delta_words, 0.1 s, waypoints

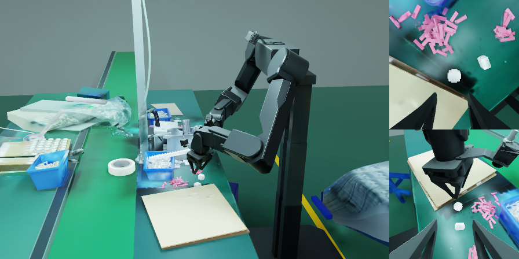R 53 732 1785, -25 47 -84, -96 1 29, 48. L 13 791 1678, -13 97 19, 65 -6 76, 41. Camera 877, 0 34 94, 100 0 0

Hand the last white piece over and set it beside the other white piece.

R right 0 tipaway 0 open 1 L down 10 away 5 tipnear 3 cw 3 tipleft 2 open 2
